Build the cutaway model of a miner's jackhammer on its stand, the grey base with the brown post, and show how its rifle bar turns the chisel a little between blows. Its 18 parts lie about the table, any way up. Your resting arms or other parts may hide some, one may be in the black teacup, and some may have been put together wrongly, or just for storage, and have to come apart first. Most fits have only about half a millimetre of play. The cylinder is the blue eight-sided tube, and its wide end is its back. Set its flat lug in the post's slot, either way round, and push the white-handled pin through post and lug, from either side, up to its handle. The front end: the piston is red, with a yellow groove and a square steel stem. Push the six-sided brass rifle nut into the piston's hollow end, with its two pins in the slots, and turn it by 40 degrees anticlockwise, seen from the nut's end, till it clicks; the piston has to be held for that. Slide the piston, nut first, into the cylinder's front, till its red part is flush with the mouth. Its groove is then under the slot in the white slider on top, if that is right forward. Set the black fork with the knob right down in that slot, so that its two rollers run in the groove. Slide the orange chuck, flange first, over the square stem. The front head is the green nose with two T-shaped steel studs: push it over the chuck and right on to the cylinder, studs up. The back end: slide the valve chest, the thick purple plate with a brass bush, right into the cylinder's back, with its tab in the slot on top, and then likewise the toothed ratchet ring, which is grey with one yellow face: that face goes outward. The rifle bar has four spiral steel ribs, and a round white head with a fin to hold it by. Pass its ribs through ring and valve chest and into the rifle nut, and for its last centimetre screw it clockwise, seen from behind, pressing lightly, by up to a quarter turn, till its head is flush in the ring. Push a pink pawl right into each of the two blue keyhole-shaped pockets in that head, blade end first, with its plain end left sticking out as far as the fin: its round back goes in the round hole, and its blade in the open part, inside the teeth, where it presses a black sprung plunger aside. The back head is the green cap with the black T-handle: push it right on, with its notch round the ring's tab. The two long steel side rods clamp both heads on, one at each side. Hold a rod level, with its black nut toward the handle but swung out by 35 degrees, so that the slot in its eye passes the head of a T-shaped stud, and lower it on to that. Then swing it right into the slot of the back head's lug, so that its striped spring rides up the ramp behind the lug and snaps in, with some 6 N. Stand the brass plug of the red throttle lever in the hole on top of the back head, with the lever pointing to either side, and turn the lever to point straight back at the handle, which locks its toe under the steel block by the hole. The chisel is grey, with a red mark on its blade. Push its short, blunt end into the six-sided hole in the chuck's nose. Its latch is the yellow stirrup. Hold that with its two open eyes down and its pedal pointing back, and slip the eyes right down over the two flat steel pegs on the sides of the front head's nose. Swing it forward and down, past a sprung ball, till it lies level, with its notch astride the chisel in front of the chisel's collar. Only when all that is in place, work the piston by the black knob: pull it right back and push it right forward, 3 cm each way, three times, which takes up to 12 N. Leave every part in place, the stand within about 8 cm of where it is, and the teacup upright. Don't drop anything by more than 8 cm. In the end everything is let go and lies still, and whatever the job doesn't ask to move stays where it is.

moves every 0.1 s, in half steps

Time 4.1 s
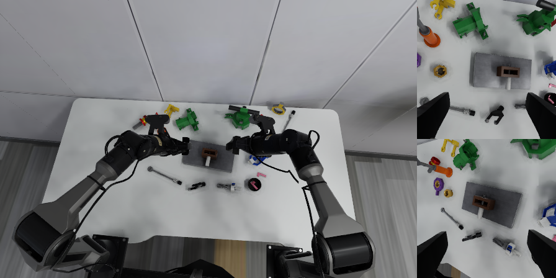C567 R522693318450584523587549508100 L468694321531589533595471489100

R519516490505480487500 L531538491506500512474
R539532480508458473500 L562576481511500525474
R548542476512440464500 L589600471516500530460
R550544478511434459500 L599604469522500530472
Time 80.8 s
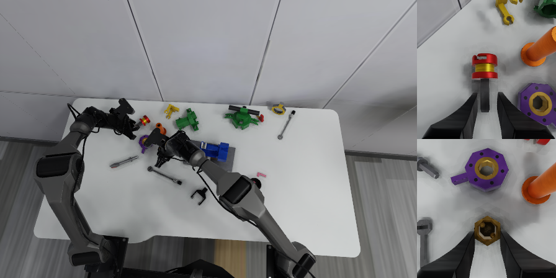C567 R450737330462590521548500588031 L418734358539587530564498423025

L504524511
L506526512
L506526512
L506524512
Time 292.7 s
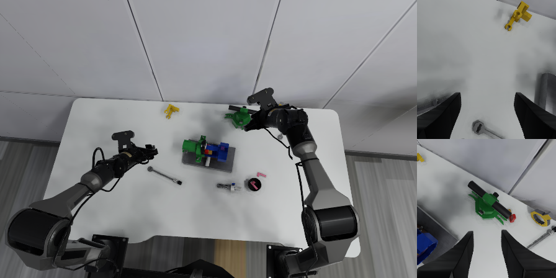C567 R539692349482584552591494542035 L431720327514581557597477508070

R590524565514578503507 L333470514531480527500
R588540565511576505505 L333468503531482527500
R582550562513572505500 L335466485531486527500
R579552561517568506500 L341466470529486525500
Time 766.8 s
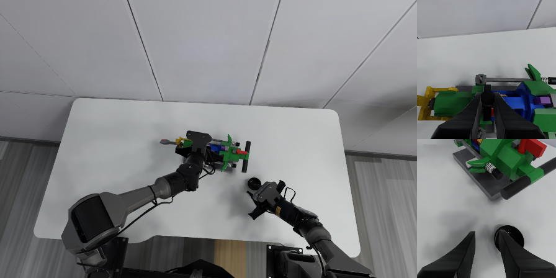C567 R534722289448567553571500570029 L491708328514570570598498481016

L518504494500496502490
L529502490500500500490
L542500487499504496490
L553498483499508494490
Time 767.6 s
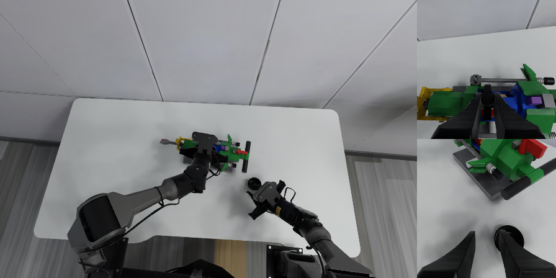C567 R534722289448567553571500570029 L494708328511570571598502482015

L600488467499518479490
L606486466497520475490
L611486463498522473490
L611486463496522470490
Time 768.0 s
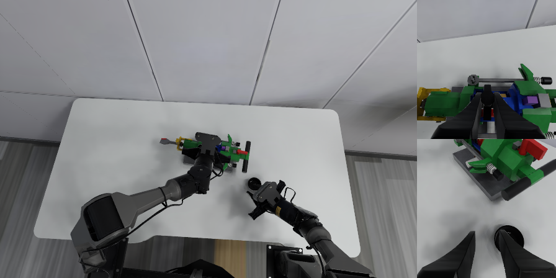C567 R534722289448567553571500570029 L496708327510570571598504482015

L609484463496522470490
L609484463496522470490
L609482463498524471490
L612482459498524471490
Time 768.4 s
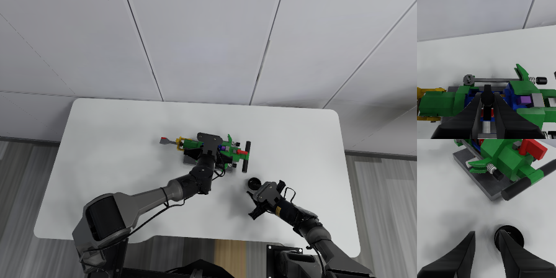C567 R534722289448567553571500570029 L497708327511570571598504482015

L616480458496526470490
L618480459497526469490
L616480458497526469490
L607480461498524471490
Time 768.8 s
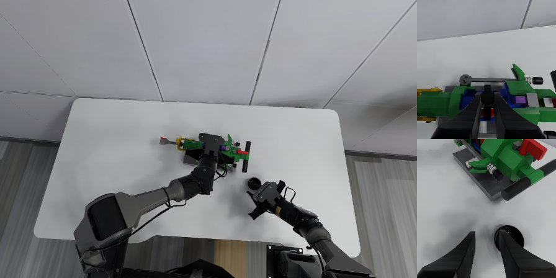C567 R534722289448567553571500570029 L499708327511570571598503482015

L605480460498526471490
L605480460498526471490
L605480460498526471490
L605480460498526471490
L605480460498526471490
L605480460498526471490
L605480460498526471490
L605480460498526471490
L590484465497522475490
L576486470497520477490
L561488473499518479490
L548492478498514481490
L535494481498512483490
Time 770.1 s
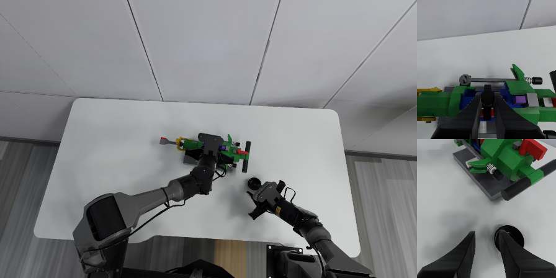C567 R534722289448567553571500570029 L499708327513570571598501481015

L522496486497508487490
L508500490496504491490
L495502495497502495490
L484504498498498498490
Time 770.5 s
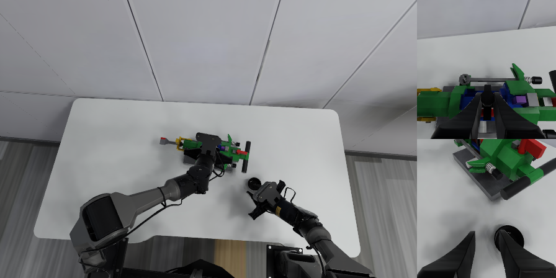C567 R534722289448567553571500570029 L498708327516570570598498480016

L471506502498494502490
L460508505499492506490
L449510509498490510490
L444512510498488510490
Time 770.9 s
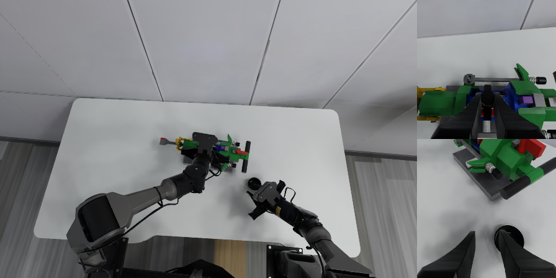C567 R534722289448567553571500570029 L496708327516570570598497481016

L438514513497486512490
L429516515497484514490
L422518519498484516490
L418520520498482518490
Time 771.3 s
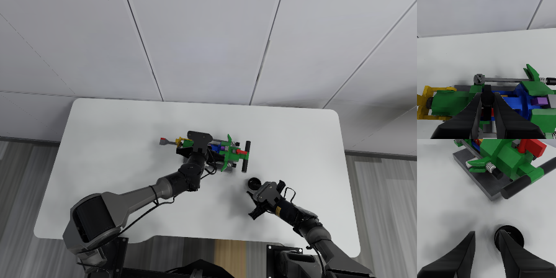C567 R534722289448567553571500570029 L491708328514571569598498482016

L413522521498480520490
L411524523498478520490
L402526525497476522490
L395526528497474524490
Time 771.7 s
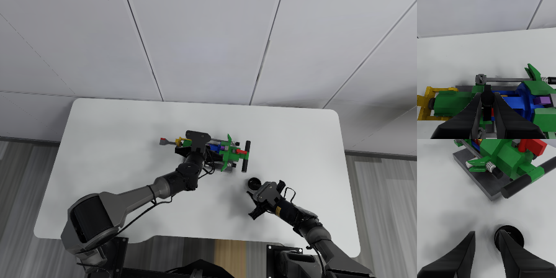C567 R534722289448567553571500570029 L491708328515571569598497481016

L396526526497474524490
L393526527498472526490
L387528528498472526490
L382528531498470528490
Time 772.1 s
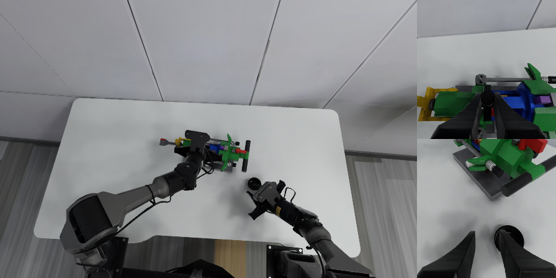C567 R534722289448567553571500570029 L490708328517571569598496480016

L378528532498468528490
L372530533497466530490
L372530533497466530490
L372530533497466530490
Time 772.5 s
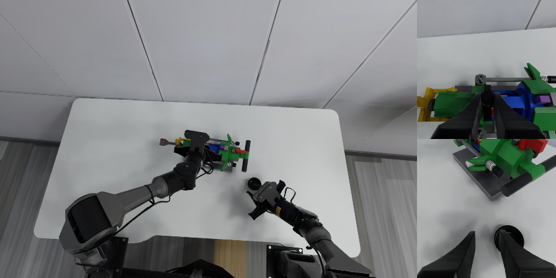C567 R534722289448567553571500570029 L490708328517571569598496480016

L374528533497466530490
L374526533497466530490
L374528533497466530490
L374528533497466530490
L374528533497466530490
L374528533497466530490
L374528533497466532490
L374528533499466533490
L374528533499466533490
L387528528498468528490
L403524523498470526490
L418522520499474524490
L431520517499476522490
L444518512500478520490
L457516509500482518490
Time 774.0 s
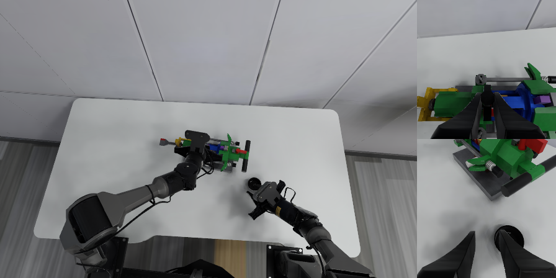C567 R534722289448567553571500570029 L490708328516571569598497480016

L472514506499486514490
L485512503500488510490
L496508499498490508490
L507508495499494504490
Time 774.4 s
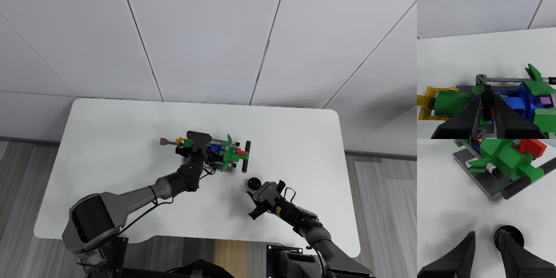C567 R534722289448567553571500570029 L491708328514570570598499482016

L522504493498498502490
L533502489498502498490
L546500486499506496490
L555498482500508492490
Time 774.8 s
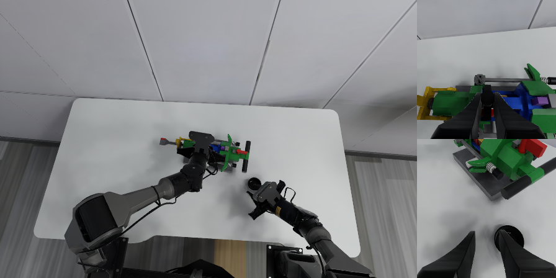C567 R534722289448567553571500570029 L493708328512570570598501482016

L566496480500510490490
L571494477499510487490
L575490476499512485490
L589488471498516483490
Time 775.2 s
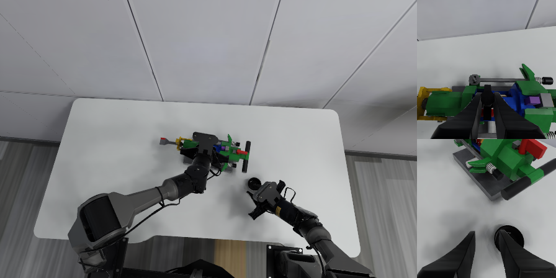C567 R534722289448567553571500570029 L495708327512570571598502482016

L597488469499518479490
L602486466499520477490
L600484465497520477490
L596486466497520477490
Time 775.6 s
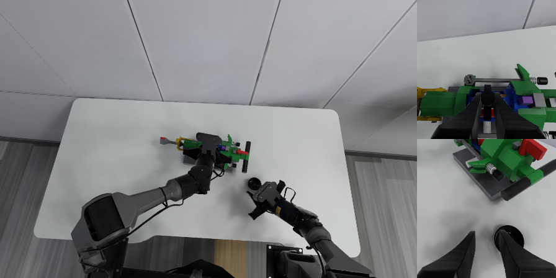C567 R534722289448567553571500570029 L497708327511570571598503481016

L600484465497522475490
L605482462498522473490
L607482463498522473490
L611480461498524471490
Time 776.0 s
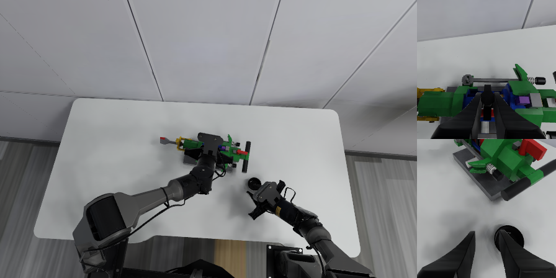C567 R534722289448567553571500570029 L498708327511570571598503481016

L614480460498526471490
L607480461498524471490
L605480460498524473490
L605480460498524471490
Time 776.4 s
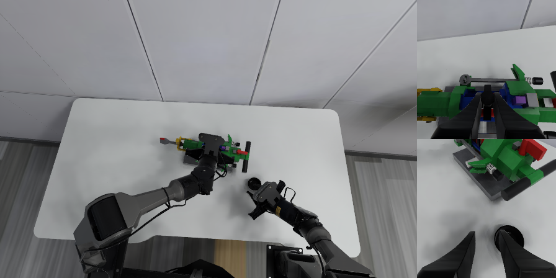C567 R534722289448567553571500570029 L499708327511570571598503482016

L605480460498526471490
L605480460498526471490
L605480460498526473490
L605480460498526471490
L605480460498526473490
L605480460498526473490
L605480460498526473490
L605480460498526473490
L592482465497522475490
L576486470497520477490
L561488475499518479490
L548492478498514481490
L535494481498512483490
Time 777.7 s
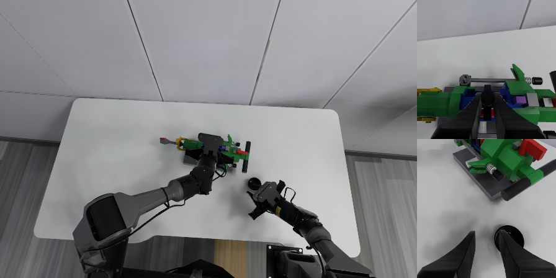C567 R534722289448567553571500570029 L499708327513570571598501481016

L522496486497508487490
L508500490496504491490
L495502493497502495490
L484504498497498497490
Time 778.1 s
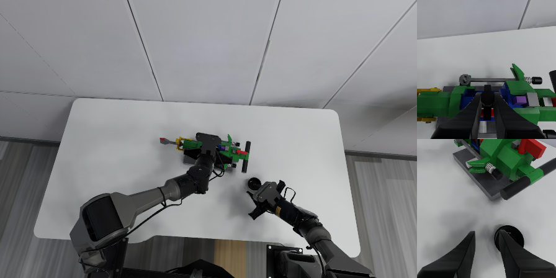C567 R534722289448567553571500570029 L498708327516570570598498480016

L471506502498494502490
L460508505499492506490
L449510509498490510490
L444512510498488510490
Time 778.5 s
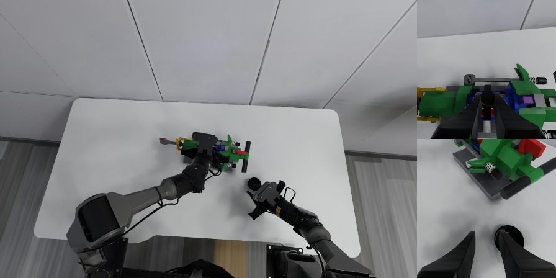C567 R534722289448567553571500570029 L496708327516570569598497480016

L438514513497486512490
L429516515497484514490
L422518517498482516490
L418520520498482518490
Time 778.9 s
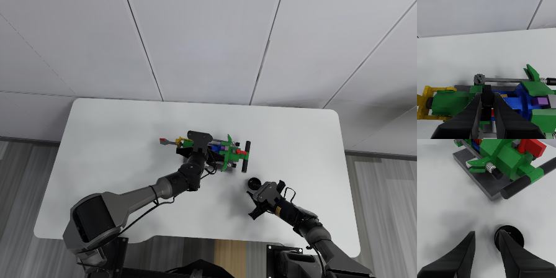C567 R534722289448567553571500570029 L491708328514571569598498482016

L415522522498480518490
L411524523498478520490
L402526525497476522490
L396526526497474524490
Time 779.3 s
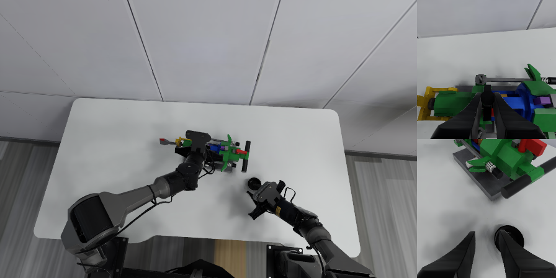C567 R534722289448567553571500570029 L491708328515571569598497481016

L396526526497474524490
L391526527498472526490
L387528528498472526490
L382528531498470528490
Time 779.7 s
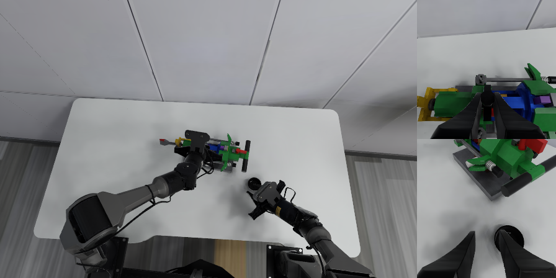C567 R534722289448567553571500570029 L490708328516571569598496481016

L378528532497468530490
L372530533497466530490
L372530533497466530490
L372530533497466530490
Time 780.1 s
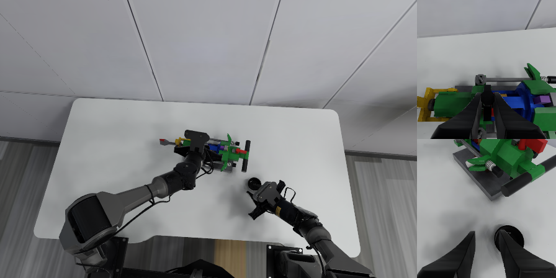C567 R534722289448567553571500570029 L490708328517571569598496480016

L374528533497466530490
L374528533497466530490
L374528533499466531490
L374528533499466531490
L374526533497466530490
L376526534497466530490
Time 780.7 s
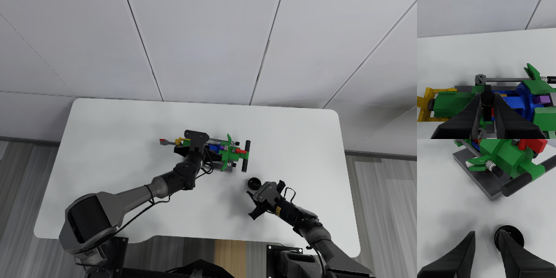C567 R534722289448567553571500570029 L490708328518570569598495480016

L374528533499466533490
L374530533497466532490
L372530533497466532490
L391526527498470528490
L409522523499474524490
L426518518499478522490
L444516514500482518490
L457512511500486516490
L467510509499488514490
L474510506499490512490
L474510506499488512490
L480508506500490510490
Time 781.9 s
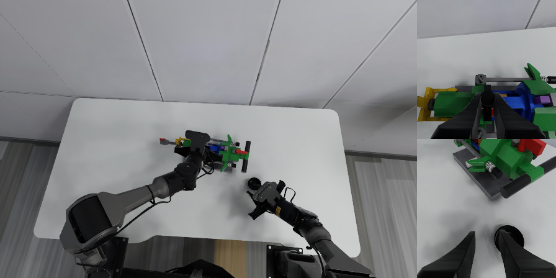C567 R534722289448567553571500570029 L491708328517570569598497480016

L485506505500492508490
L489506504499492506490
L494506501499494504490
L498504500499496504490
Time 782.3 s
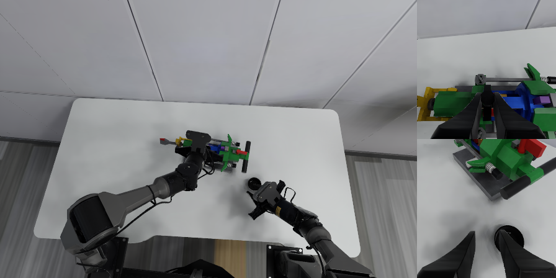C567 R534722289448567553571500570029 L491708328516570569598497480016

L502502498
L502502500
hold
hold
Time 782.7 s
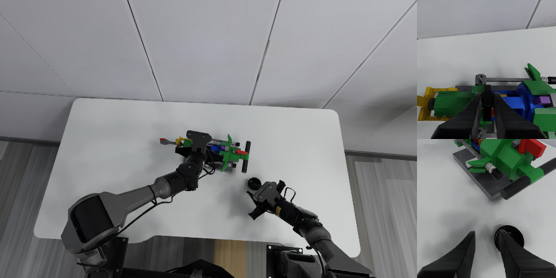C567 R534722289448567553571500570029 L491708328515571569598498480016

hold
hold
hold
hold
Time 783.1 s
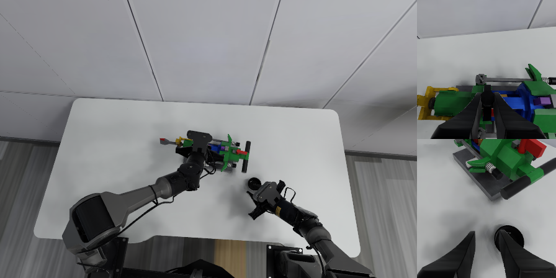C567 R534722289448567553571500570029 L491708328514571569598499482016

hold
hold
hold
L500502500500500500514
L498504500500500500507
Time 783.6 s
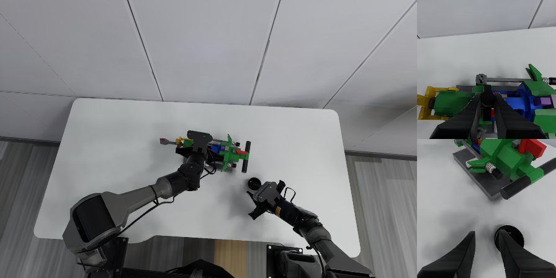C567 R534722289448567553571500570029 L491709328513571569598499482020

hold
hold
hold
hold
hold
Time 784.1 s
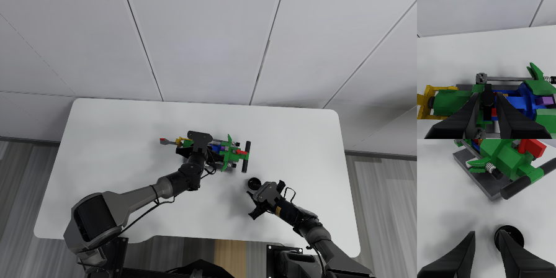C567 R534722289448567553571500570029 L491709328513571569598500482023

hold
L500496500
L500494500
L500494500
L500496500
L502494500
L502494500
L502494500
L502494500
L502494500
L502494500
L502494500
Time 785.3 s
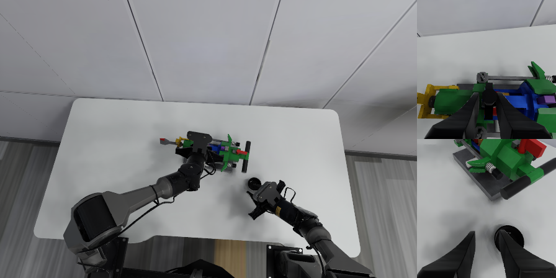C567 R534722289448567553571500570029 L491710328513571569598500482023

L502496500
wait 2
L489454485500504498500
L478412470500508498500
L450438460498530500500
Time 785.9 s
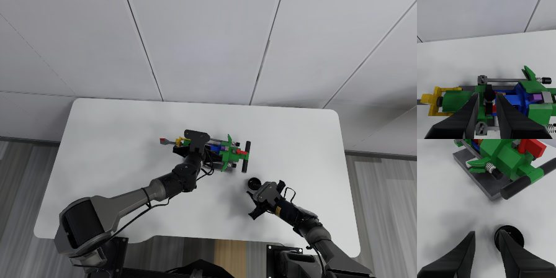C567 R534722289448567553571500570029 L489701325517570569598498478023

L424490454493546503500
L418552438491558502500
L428578427490564498500
L442578419500562490500
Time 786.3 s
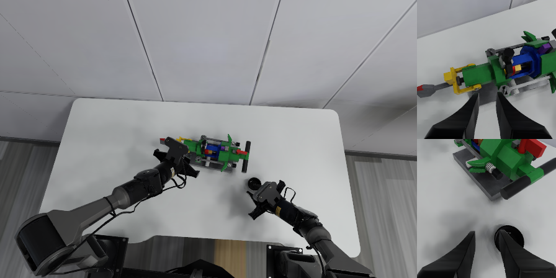C567 R534722289448567553571500570029 L476705317533574559588499453023

L448566423512558484500
L451552434522546482500
L451540446531538482500
L460534460531534482500
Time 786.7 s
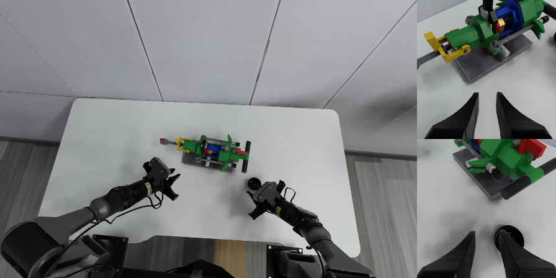C567 R534722289448567553571500570029 L465718302556566550568498427023

L467534466529532480500
L484524480518520486500
L496510489510512492500
L500502500505504497500
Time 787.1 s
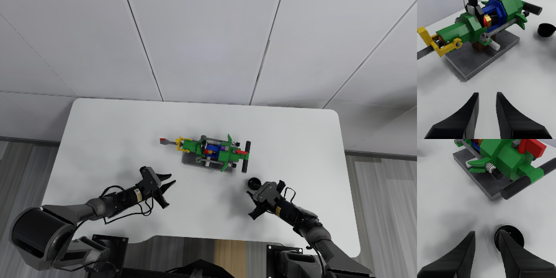C567 R534722289448567553571500570029 L463721299567557548559501419023

L497504503
L498506502
L498506502
L498506502
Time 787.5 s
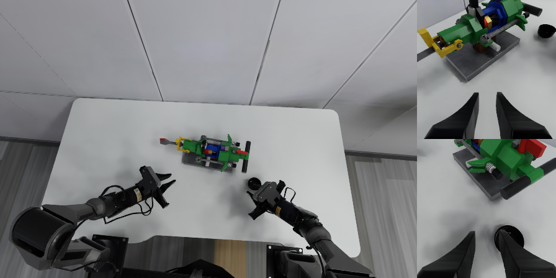C567 R534722289448567553571500570029 L462721299567556549559501419023

L498506500
L498506502
L498506502
L498506500
